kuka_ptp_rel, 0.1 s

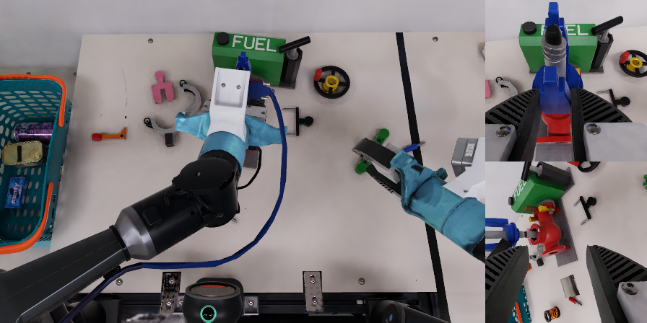R joints -22 51 -34 54 54 -6, 259 -210 198, 68 45 -59, -30 -57 -77, 53. L joints -57 98 -72 55 44 -80, 366 -5 182, 78 -12 -62, -15 -99 1, 26. Camera 106 -15 709, 28 1 -96, 0 -100 -1

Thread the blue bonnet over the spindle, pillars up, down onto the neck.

R: GRIP(53.1)
L: PTP_REL {A1 0.01, A2 0.14, A3 0.33, A4 0.43, A5 -0.27, A6 -0.61}
L: GRIP(0.0)
